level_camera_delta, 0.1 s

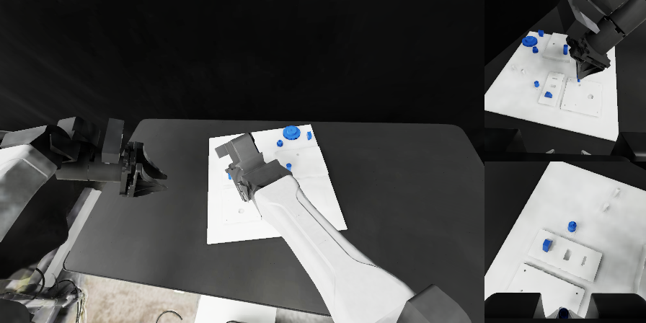R -42 533 250, -25 82 52, 90 0 45, 10. L -254 432 236, 80 57 18, 26 -5 -97, 31. Camera 598, -10 83 55, 99 12 0

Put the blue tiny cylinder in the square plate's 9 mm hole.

R501502497499501500490 L503488501503501499501
